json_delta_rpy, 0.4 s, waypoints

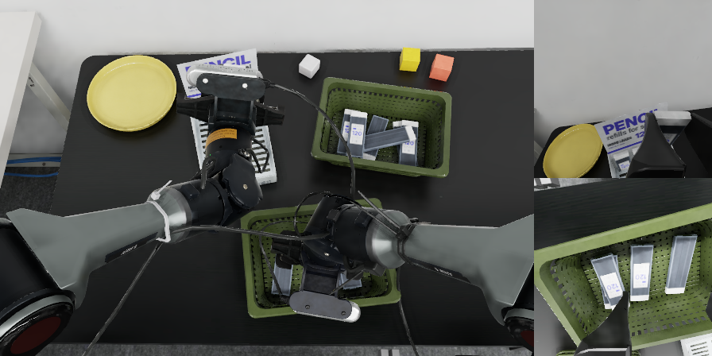R 194 -55 103, 11 3 -99, 19 98 5, 74. L 425 60 274, 97 -2 -26, -7 -98 -18, 31. Camera -3 0 847, 42 2 -91, -2 -100 -4

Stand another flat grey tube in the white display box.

{"right": {"position": {"x": -6.1, "y": -4.2, "z": -0.9}, "rotation": {"roll": -2.4, "pitch": 1.8, "yaw": 1.5}, "grip": 0.75}, "left": {"position": {"x": 49.7, "y": -12.6, "z": -41.8}, "rotation": {"roll": -9.4, "pitch": 11.7, "yaw": 12.9}, "grip": 0.20}}
